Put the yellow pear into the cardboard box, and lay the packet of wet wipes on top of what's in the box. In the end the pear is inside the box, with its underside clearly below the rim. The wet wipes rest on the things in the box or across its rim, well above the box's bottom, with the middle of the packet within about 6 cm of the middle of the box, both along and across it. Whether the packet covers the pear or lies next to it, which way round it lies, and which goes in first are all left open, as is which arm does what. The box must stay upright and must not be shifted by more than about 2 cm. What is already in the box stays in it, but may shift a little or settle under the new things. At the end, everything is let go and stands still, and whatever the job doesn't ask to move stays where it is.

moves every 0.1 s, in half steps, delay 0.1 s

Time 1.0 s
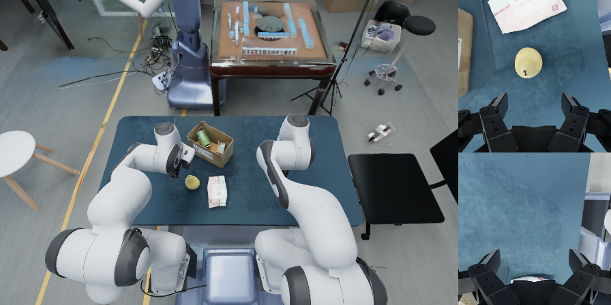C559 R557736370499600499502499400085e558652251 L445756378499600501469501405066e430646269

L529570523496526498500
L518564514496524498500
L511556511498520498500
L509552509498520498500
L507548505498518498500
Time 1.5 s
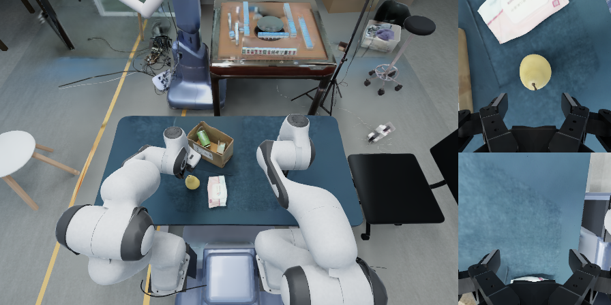C559 R557736370499600499502499400085e558652251 L450769382499600501453500412066e432644282

L506546501498516498500
L504544502498512500500
L504540500498512500500
L502540498498510500500
L502538498498512500500
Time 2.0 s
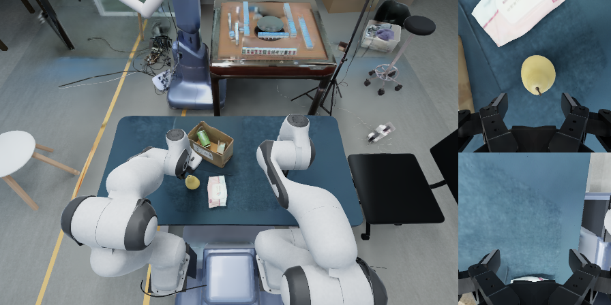C559 R557736370499600499502499400085e558652251 L451773383499600501447500415066e433644287

L502536498498510500500
L500530496498508500500
L500526496498506500500
L498522496
L498520496
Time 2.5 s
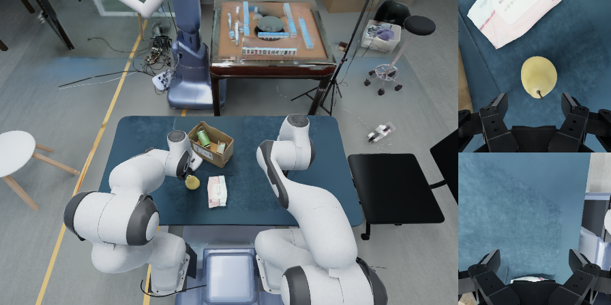C559 R557736370499600499502499400085e558652251 L452776383499600500444500417066e433644290

L498518496
L498518496
L498518496
L498512498
L498508500
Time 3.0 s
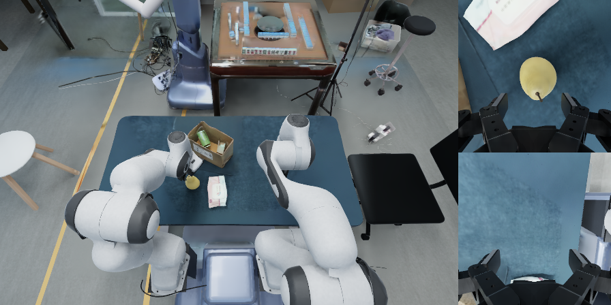C559 R557736370499600499502499400085e558652251 L452778383499600500443500418066e433644291

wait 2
L500496502
L500494502
L502494502
L502494502
L500494502
L500494502
L500494502
L500496500
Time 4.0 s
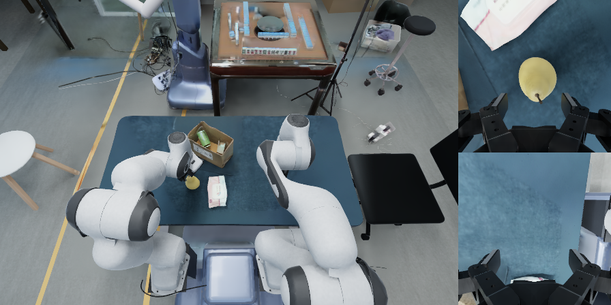C559 R557736370499600499502499400085e558652251 L452779383499600500442499418066e433644292

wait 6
L500514496
L500532496
L499548494
L499560494
L499564494
L500554496
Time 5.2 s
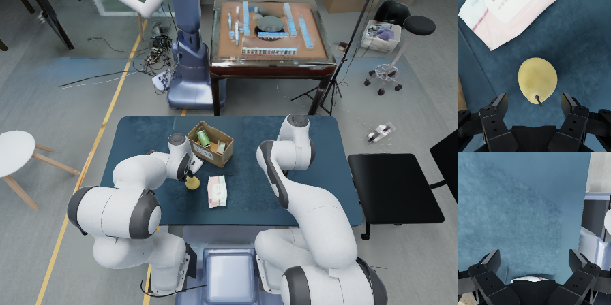C559 R557736370499600499502499400085e558652251 L451781382499600500442500418066e434644294

L500548498
L500542500
L500540500
L500540498
L500542498
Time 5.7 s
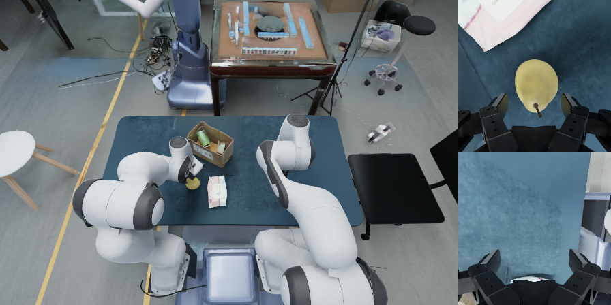C559 R557736370499600499502499400085e558652251 L451787382499600500442499418066e435645299

L500542498
L500538498
L500532498
L500526498
L500522498502500500460
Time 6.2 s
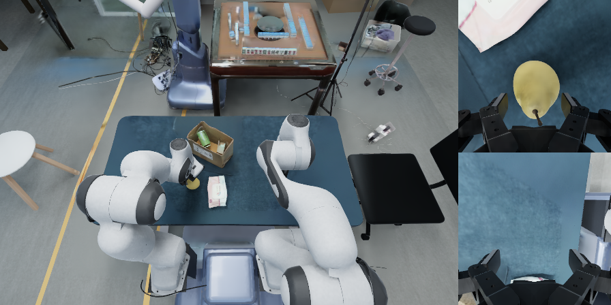C559 R557736370499600499502499400085e558652251 L451790382499600500442499418066e435645302

L500520500502500500460
L500518498500500500460
L500514498500500500473
L500514496498500500479
L500514496498500500479
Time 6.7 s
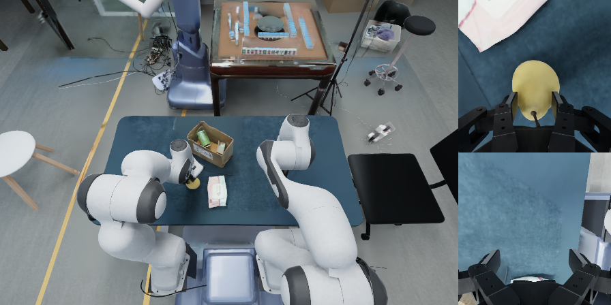C559 R557736370499600499502499400085e558652251 L451791382500600501442500418041e435646303

L500514496498500500479
L500514496
L500514496
L500514496
L500514496
L500514496
L500514496
L500514496
L500514496
L500514496
L500514496
L500514496
L500514496
L502488500498506500490
L502460502498512500490
L505414507498520500490
L507370511500528500490
L510330515502532500490
L505356509504524500490
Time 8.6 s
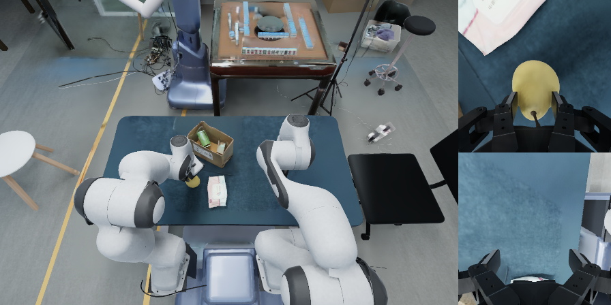C559 R557736370499600499502499400085e558652251 L452784384499600499435498424041e435645298

L504352504504524500490
L504354502502528500490
L507344507500534500490
L520344534500538500490
L533350557500542500490
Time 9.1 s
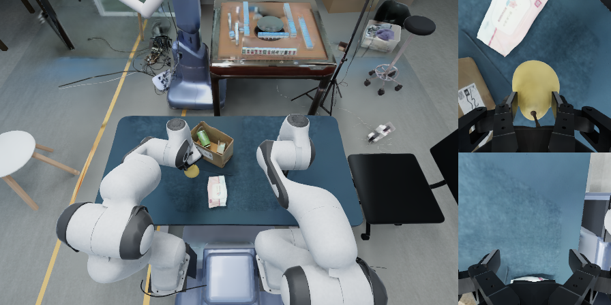C559 R557736370499600499502499400085e558652251 L454759387500600500423500437041e431644283

L541390572500538500490
L546428581498534502490
L548462585494530503490
L534488566492522503490
L537498572492520503490
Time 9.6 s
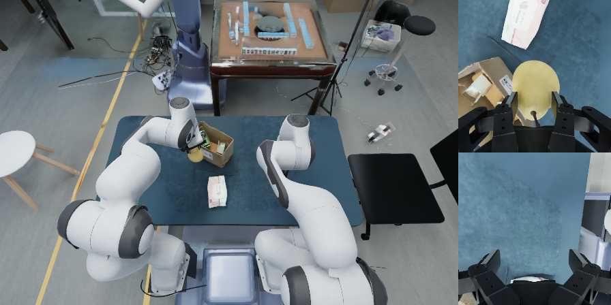C559 R557736370499600499502499400085e558652251 L462741399501600504411502454041e432644286

L539498576492520503490
L544490583494522503490
L538486568496518502490
L540484570496518502490
L543484573496520502490
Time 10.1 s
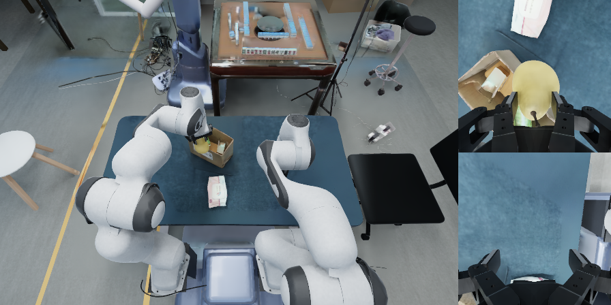C559 R557736370499600499502499400085e558652251 L468743411500600502407501463041e436645299

L548484581496522500490
L540484566496518500490
L540500566494518501490
L542516566494520501490
L544524567496522500490
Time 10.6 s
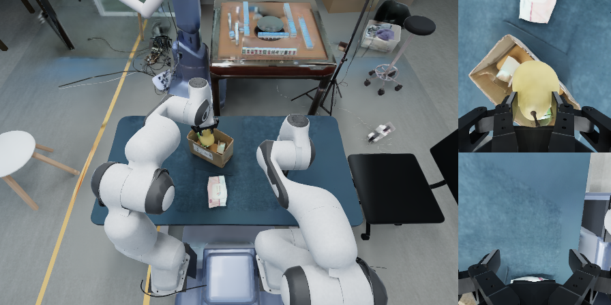C559 R557736370499600499502499400085e558652251 L475744423500600502404501473041e440648311

L539516554496516500490
L529522537496512500490
L519522524498508500490
L512522515
L509518511
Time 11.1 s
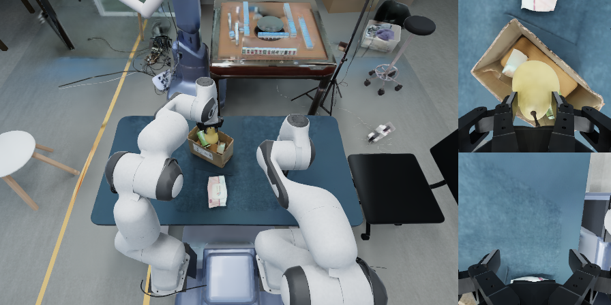C559 R557736370499600499502499400085e558652251 L479752431500600500402499480041e444653322

L509512509
L509508505
L509504505
L508504503
L508504501
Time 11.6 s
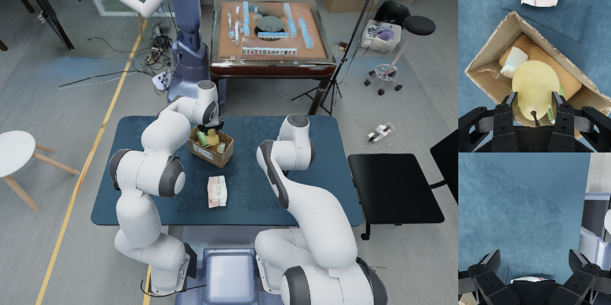C559 R557736370499600499502499400085e558652251 L480758432499600500402499481041e445655325

L506504501
L506500499
L506494499
L506490497
L506486497
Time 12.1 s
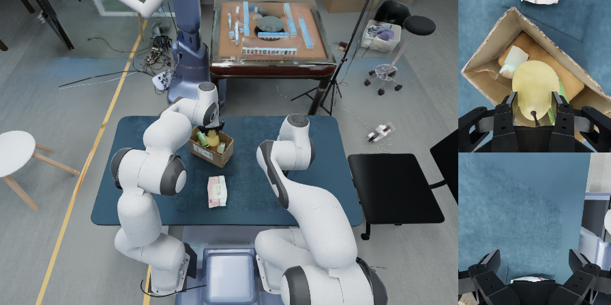C559 R557736370499600499502499400085e558652251 L480760433499600500402499481041e445655327

L506486497
L506486497
L504486498
L500486498
L498486498
L496486498
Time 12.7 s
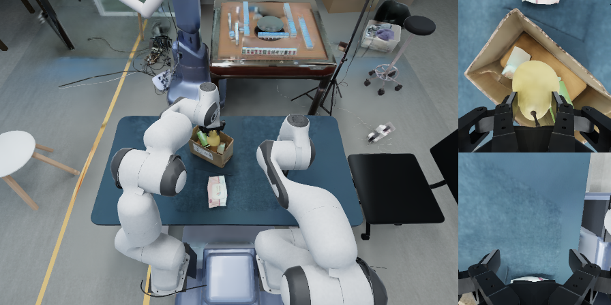C559 R557736370499600499502499400085e558652251 L481760433500600500402500482041e445655326

L496488498
L496494496
L497498494
L499502494
L499504494
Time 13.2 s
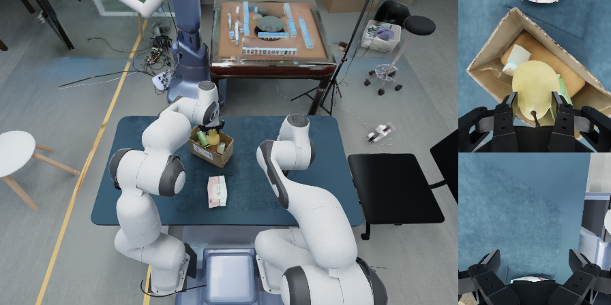C559 R557736370499600499502499400085e558652251 L481758433500600501402500482041e445655326

L499504494
L500502496
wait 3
L500506496
L497512492
L497512492
